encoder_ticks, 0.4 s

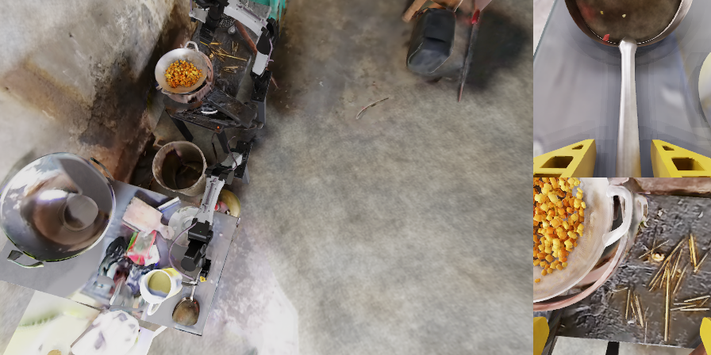R joints -12 78 97 -84 -5 -11, 277 -271 300, 43 0 -90, 1 -100 0, 94. L joints 89 128 128 -42 -2 -2, -4 834 232, -4 74 -67, 100 5 -1, 34. Camera -253 660 1458, 6 -24 -97, -97 -24 0
1914,2934,3148,1095,1993,1923,94,3063,3503,3502,1566,2023,2028,34

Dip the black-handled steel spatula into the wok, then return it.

1914,2934,3148,1095,1993,1923,94,3076,3503,3507,1563,2036,2038,0
